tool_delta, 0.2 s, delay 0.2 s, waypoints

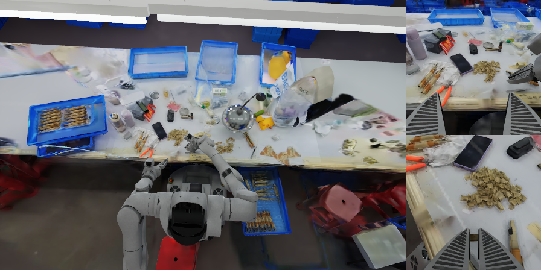R -92 1553 701, -42 86 28, 57 1 82, 15. L -273 1380 528, 6 64 76, 100 -3 -5, 118. Camera 1609, 2 89 46, 100 -2 0

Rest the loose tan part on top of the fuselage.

R479570441500500499497
